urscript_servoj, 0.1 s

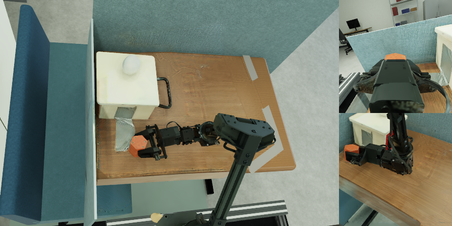R joints -10 37 33 -109 -93 29, 242 112 66, -17 98 -8, 97 15 -21, 39. Camera -6 251 788, 41 -27 -87, -10 -96 25
servoj([-0.1664, 0.6449, 0.5815, -1.9098, -1.6175, 0.5108])
rq_move(78)

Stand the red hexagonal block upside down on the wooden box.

servoj([-0.2105, 0.5022, 0.7644, -1.6799, -1.6426, 0.7575])
rq_move(255)
